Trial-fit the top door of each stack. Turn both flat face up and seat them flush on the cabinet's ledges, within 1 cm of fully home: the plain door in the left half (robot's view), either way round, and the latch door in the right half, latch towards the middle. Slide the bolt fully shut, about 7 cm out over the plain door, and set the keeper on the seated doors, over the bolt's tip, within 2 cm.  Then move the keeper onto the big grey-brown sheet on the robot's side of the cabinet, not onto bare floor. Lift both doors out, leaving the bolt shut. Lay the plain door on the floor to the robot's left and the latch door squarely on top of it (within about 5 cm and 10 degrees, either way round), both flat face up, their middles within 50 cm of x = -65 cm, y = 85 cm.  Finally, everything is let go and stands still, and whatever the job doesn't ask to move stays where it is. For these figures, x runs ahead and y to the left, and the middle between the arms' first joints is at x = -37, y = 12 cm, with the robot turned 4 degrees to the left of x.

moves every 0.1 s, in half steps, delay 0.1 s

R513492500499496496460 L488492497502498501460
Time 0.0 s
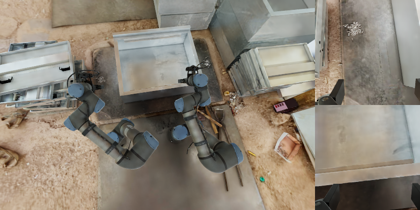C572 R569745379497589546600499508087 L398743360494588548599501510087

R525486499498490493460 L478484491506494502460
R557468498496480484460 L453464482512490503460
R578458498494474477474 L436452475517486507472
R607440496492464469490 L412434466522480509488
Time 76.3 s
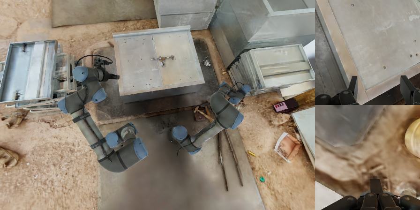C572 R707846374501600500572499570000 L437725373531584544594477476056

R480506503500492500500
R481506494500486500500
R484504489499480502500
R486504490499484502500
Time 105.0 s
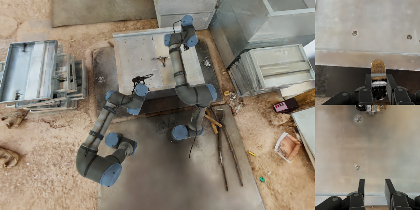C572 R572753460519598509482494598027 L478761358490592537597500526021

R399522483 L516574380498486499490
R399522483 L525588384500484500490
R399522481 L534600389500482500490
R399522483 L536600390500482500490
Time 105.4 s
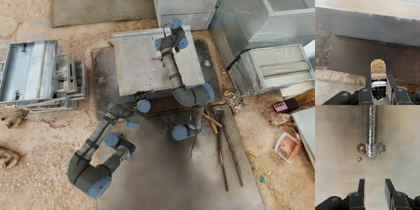C572 R553757457519598509482494598027 L481775335487593535594500535021

R411520484 L538600390500482500490
R420518487 L538600390500484500490
R445512490 L533606401500486500490
R458508494 L530612413498486499490
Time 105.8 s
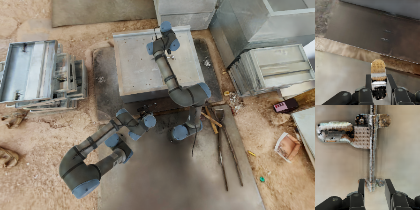C572 R537760454519598510482494598027 L487793315483593534589500545021

R482506499 L520624437498490501490
R492504500 L515634454499492502490
R501504502 L506638479
R502504501 L503636490
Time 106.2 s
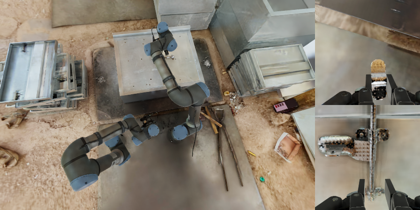C572 R533760454519598510482494598027 L491816304481593532587501550021

L500614500
L499598498
L500564500
L499546498
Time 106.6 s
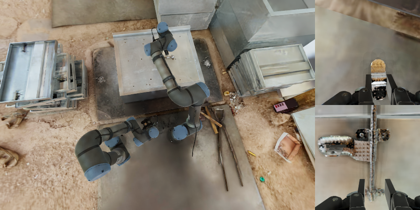C572 R534761454519598510482494598027 L491836304481593532586501550021

L500524500
L499518498
L500508500
L500504500
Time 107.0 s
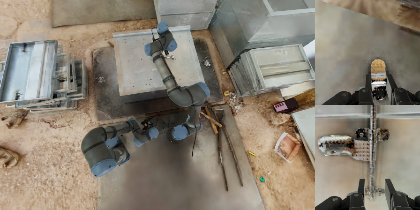C572 R534761454519598510482494598027 L491841304480593532586501550021

hold
hold
L500502500500500500527
L500502500500500500527
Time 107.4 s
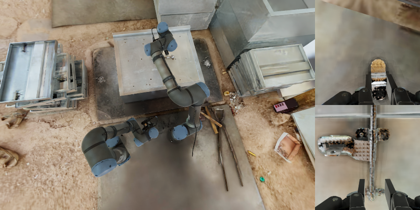C572 R534761454519598510482494598027 L491841304480593532586501551021

L500500500500500500527
L501500498500500500520
L501500498500500500507
hold
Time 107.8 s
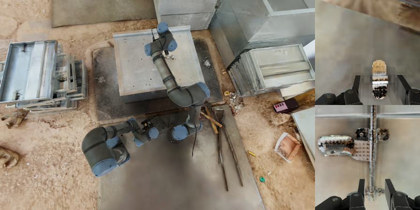C572 R534761454519598510482494598027 L491841304480593532586501551048

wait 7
L500498500
L500484500
L498470499
L499440502
L499422502
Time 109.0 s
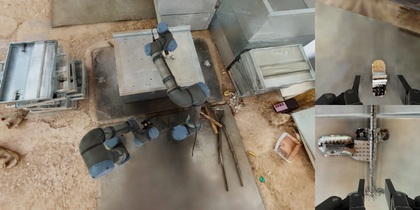C572 R534761454519598510482494598027 L491837304480593532586501551048

L501394502
L498380499
L500378500
L498386501
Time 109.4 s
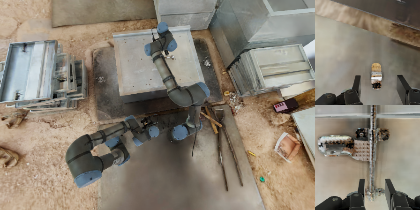C572 R534761454519598510482494598027 L491819304480593532586501551048

L499418502
L498440501
L500476500
L500488500
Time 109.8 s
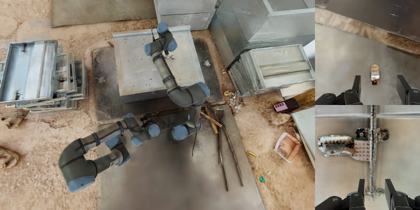C572 R534761454519598510482494598027 L491804304481593532586501551048

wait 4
R500506500
R502514501
R506532502
R510542503
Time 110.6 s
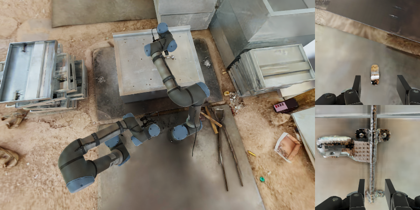C572 R534763454520598509482494598027 L491803304480593532586501551048

R510548503
R510546503500502500500
R508534502
R506524502
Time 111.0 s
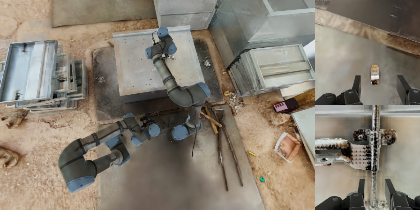C572 R536772454520598509482494598027 L491803304480593532586501551048

R502512501
R502506501
hold
hold
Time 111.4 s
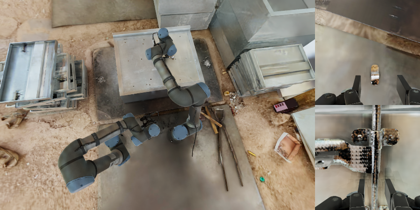C572 R536774455520598509483494598027 L491803304480593532586501551048

hold
R500502500
R500504500
R500506500
R500504500
R500504500
R502506501
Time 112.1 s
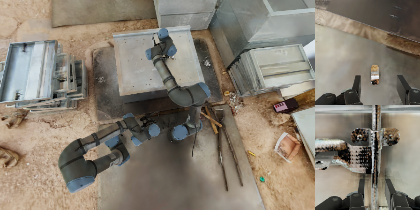C572 R536775455520598509483494598027 L491803304480593532586501551048

R502506501
R502506501
R500506500
R502506499
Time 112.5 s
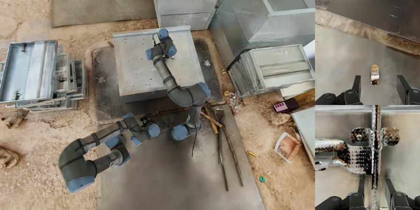C572 R536776455520598509483494598027 L491803304480593532586501551048

R502506499
R502504501
R500504500
R500500500
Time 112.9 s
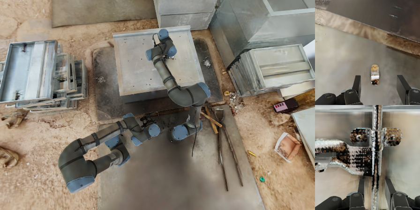C572 R537777455520598509483494598027 L491803304480593532586501551048

hold
R500498500
hold
R500496500
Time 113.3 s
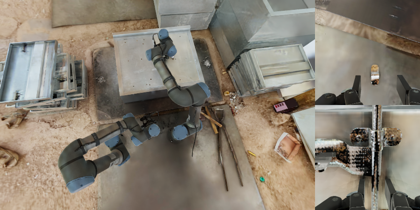C572 R537776455520598509483494598027 L491803304480593532586501551048

R499496498
R499496498500500500473
R500496500500500500473
R500496500500500500475
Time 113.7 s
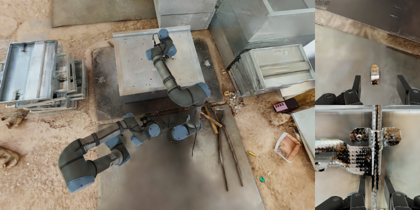C572 R537776455520598509483495598018 L491803304480593532586501551048

R500496500500500500489
R500498500500500500489
R500498500500500500489
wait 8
R500492500501500504490
R501486498500500506490
R501472498500498515490
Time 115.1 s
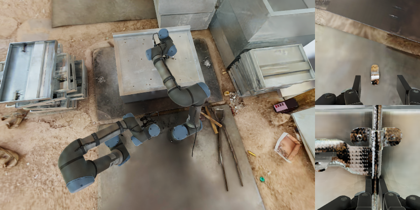C572 R537776455519598509483495598011 L491803304480593532586501551048

R501460496498498520490
R493442494496498528490
R484432491495498532490
R462420487494496536490
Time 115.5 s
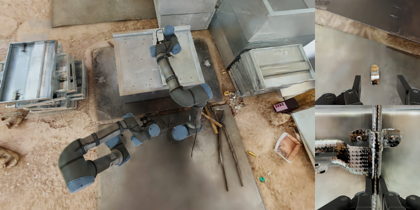C572 R536768454505600507482494598011 L491803304480593532586501551048

R450414485493496540490
R444402484492496548490
R451398484491498554490
R474392490488498561490
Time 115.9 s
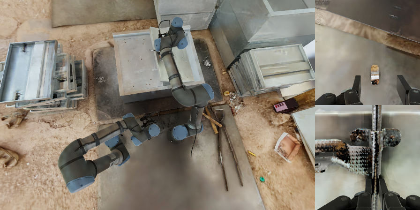C572 R528751451478598502482493598011 L491803304480593532586501551048

R497390497489500566490
R536400511490508570490 L500498500
R558408517492514571490 L500494500
R591420524495524567490 L500468500500500500509
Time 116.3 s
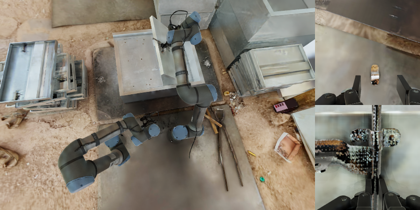C572 R529732451440580498487493599011 L491803304480593532586501551048

R605426526499532562490 L500446500500500500509
R617430519501538552490 L497410510499502502508
R618422509503542547490 L495394517499506502500
R621420493504540537490 L491384545500514506500
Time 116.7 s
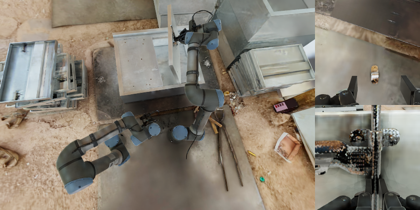C572 R548719456416553512510493599011 L491792305480593532587501550057

R622422483504538528490 L487392565499520510500
R624438467503532520490 L482406599499528518500
R629454458502530515490 L479416615498532520500
R632476447502526509490 L475424628498536522500
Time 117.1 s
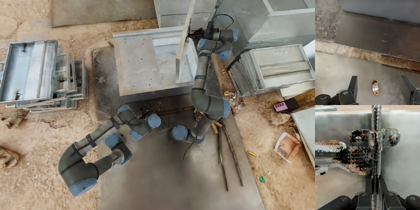C572 R571707453414538533534495594011 L489773318478591535592508537057

R635486443503522505490 L475422628498536522500
R636494440501520502490 L479428629500536523500
R636494440501520502490 L483432630499534525500
R637496438501520502490 L497450632500526527500
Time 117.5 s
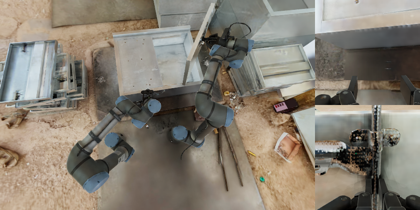C572 R597705443418535546547495588011 L484759341473588539596522516057

R637496438501520502490 L507462635504520530500
R637496438501520502490 L526486639506512535500
R636494440501520502490 L536496642510506538500
R623496448501518502490 L546508643511500541500
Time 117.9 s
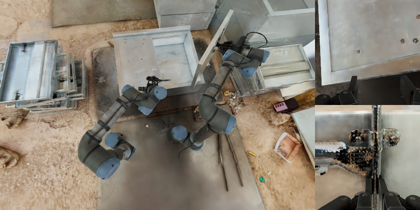C572 R622705431425534556559496581011 L486753366461580545591541505057

R611498455501516502490 L546508643511500541500
R576498468501510502490 L548510643511500541500
R555498476501506502490 L549512641511500541500
R521498492 L549514641511500541500
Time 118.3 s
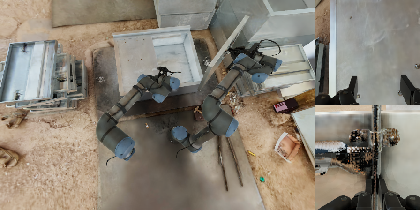C572 R640705423430533563566496575011 L495754392442564550578562509057

R509498496 L549514641509500540500
L552520638508500538500
L554526637505500535500
R498496501 L557538633502498530500
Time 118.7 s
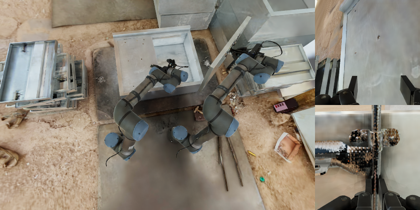C572 R642705423430533563566496575011 L504757418429545554560579513057

R499496502 L558546629499498525500
L554550614498498520500
L548548599497500518500
L534534570497500512500
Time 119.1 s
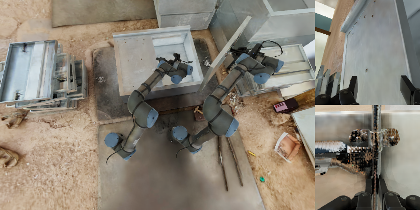C572 R643705423430533563566496575011 L515764440422534553547587514057

L523524550498500508500
L510514524
L503510511
L500504500
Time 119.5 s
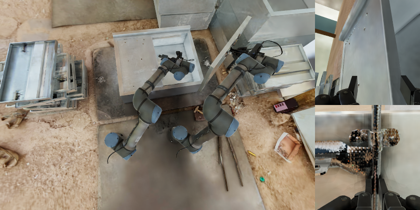C572 R642705423430533563566496575011 L519768449421531553543589513057

hold
hold
hold
hold
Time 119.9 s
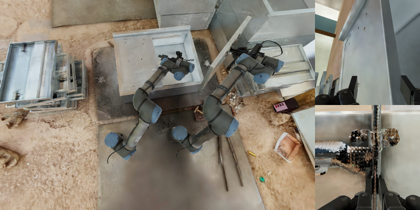C572 R642705423430533563566496575011 L518768449421531553543589513057

L498510501
L496516501
L491534504499498504500
L488544505498498506500
L482554505500496508500
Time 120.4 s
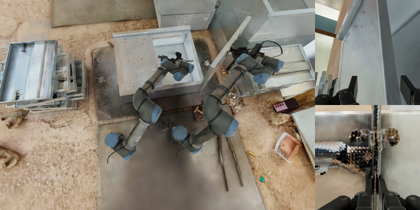C572 R642705423430533563566496575011 L518772449420530552542590513057

L477556506498498506500
L467544507498498506500
L462532508
L461508505501498504500
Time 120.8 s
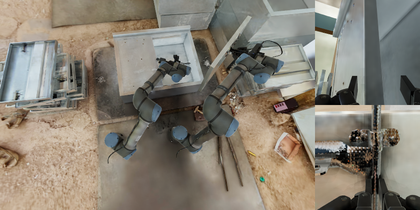C572 R642705423430533563566496575011 L513781450418527551538592512057

L465500505
L474496505
L480496503
L489496501500500500460
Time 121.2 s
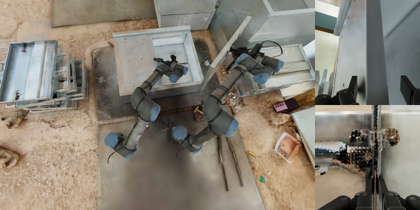C572 R642705423430533563566496575011 L508782451418526550537592513057

L494496500500500500460
L498496501500500500460
L498504493498500499460
L500506494498500499461
